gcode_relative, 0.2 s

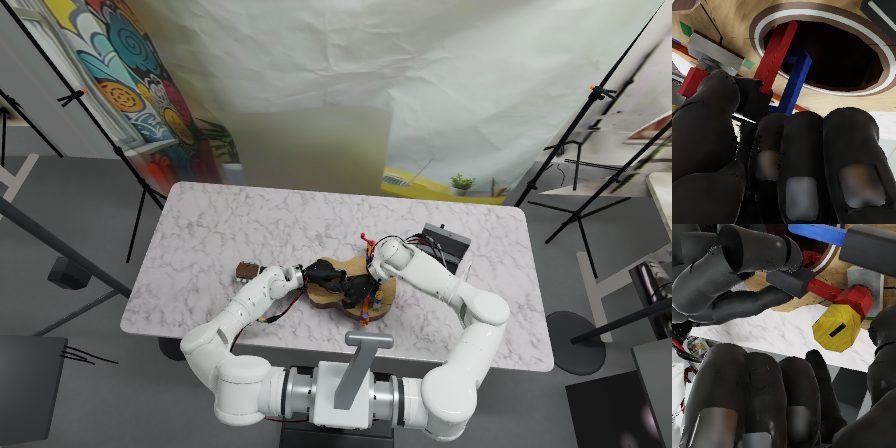R 364 -13 150, -1 2 -100, 56 -83 -2, 47, tips 6 -124 213, 23 -172 204, 12 -122 113, 25 -126 115, 25 -115 98. L 402 31 120, -50 -68 -54, 81 -58 -2, 15, tips -8 153 187, 1 165 190, -9 130 109, -4 126 98, 9 126 85. Camera -80 13 1416, 50 3 -87, 7 -100 0

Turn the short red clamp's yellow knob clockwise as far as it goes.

T1 G91 G1 X0.8 Y0.2 Z0.4 A-0.2 B-0.2 C0.1 S50.4
T2 G91 G1 X0.0 Y0.0 Z0.0 A0.0 B0.0 C0.0 S0.0
